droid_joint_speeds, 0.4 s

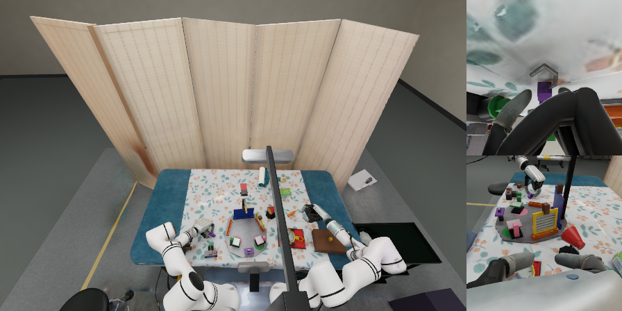R joints 21 -63 10 -75 -100 56 64, 396 -329 186, 8 90 -42, 100 -6 6, 26, tips 2 95 115, -11 122 143, -15 84 77, -31 79 71, -50 84 67. L joints -55 -85 32 -71 72 63 -15, 368 224 17, -32 -60 -74, 89 -46 0, 31, tips 26 95 122, 49 121 140, 39 79 81, 55 75 68, 71 79 61. Camera -112 74 1216, 70 -1 -72, -2 -100 -1

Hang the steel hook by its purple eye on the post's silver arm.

[0.00, 0.00, 0.00, 0.00, 0.00, 0.00, 0.00, 0.70, 0.000, 0.000, 0.000, 0.000, 0.000, 0.000, 0.000, 0.000, 0.000, 0.000, 0.000, 0.000, 0.000, 0.000, 0.000, 0.01, -0.03, -0.01, 0.02, -0.01, 0.00, 0.02, 0.64, 0.000, 0.000, 0.000, 0.000, 0.000, 0.000, 0.000, 0.000, 0.000, 0.000, 0.000, 0.000, 0.000, 0.000, 0.000]
